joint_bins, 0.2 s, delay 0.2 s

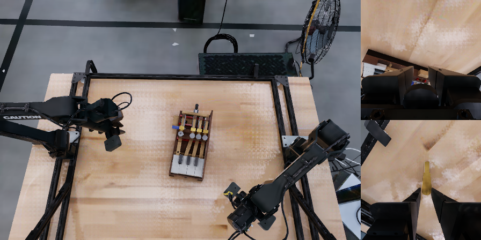R joints 43 103 67 -54 -1 -6, -210 -230 49, 1 0 -100, 66 75 0, 20. L joints 8 57 47 -50 -6 -12, 45 219 157, 17 -48 -86, 93 36 -2, 21. Camera -321 20 1040, 42 -1 -91, 1 -100 2

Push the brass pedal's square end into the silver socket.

115 144 153 119 128 187 0 128 128 128 128 128 128 62
